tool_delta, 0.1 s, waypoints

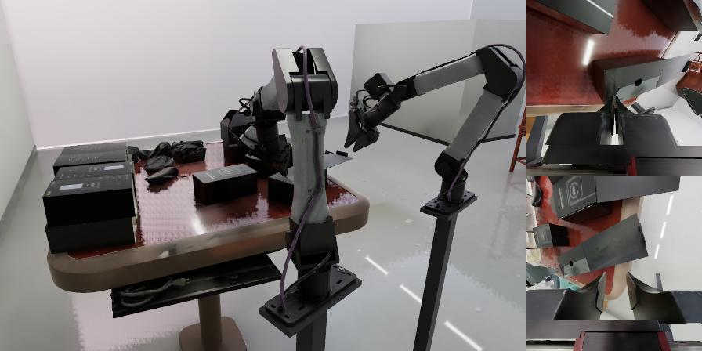R 293 345 1182, -62 70 34, 77 46 45, 40. L 54 371 1000, 10 84 54, 55 -49 67, 0. Camera 469, 0 36 93, 100 1 0

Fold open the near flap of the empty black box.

R477422520509460483499 L493488517502495501500
